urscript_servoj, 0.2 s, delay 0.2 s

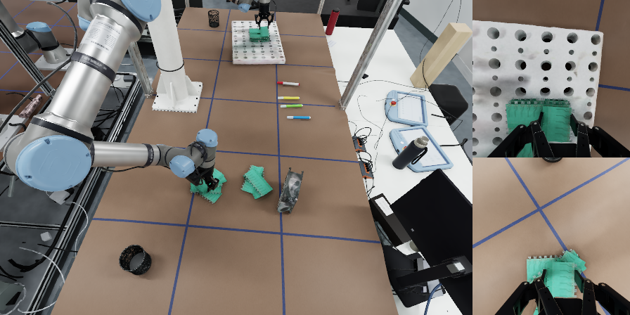R joints 36 -116 109 -54 118 181, 248 -626 36, -12 -11 -99, -83 55 4, 65. L joints -71 -90 -79 -130 -135 -132, 509 715 80, 8 -10 -99, 99 11 7, 60. Camera 419 -1140 1004, -3 57 -82, 100 7 1
servoj([0.6278, -2.0218, 1.8967, -0.9455, 2.0533, 3.1528]) # right
rq_move(65) # right
servoj([-1.2322, -1.5678, -1.3749, -2.2671, -2.3581, -2.3078]) # left
rq_move(81) # left

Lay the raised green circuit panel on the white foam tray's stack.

servoj([0.6217, -2.0173, 1.8886, -0.9393, 2.0497, 3.1575]) # right
servoj([-1.2286, -1.5719, -1.3657, -2.2744, -2.3565, -2.3120]) # left
rq_move(180) # left
